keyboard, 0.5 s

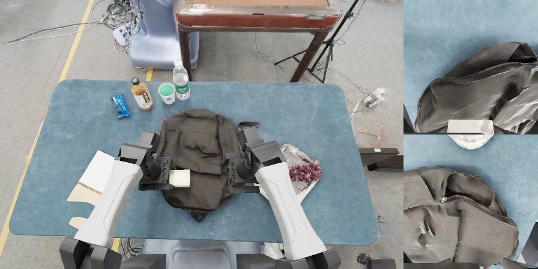R 65 723 154, -20 98 -2, 3 -2 -100, 74. L -108 768 158, 17 98 -6, 1 6 100, 55. Camera 885, -1 92 39, 100 1 0

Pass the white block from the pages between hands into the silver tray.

R> a17 f7 s1 x1 L> d54 r1 s7 x15
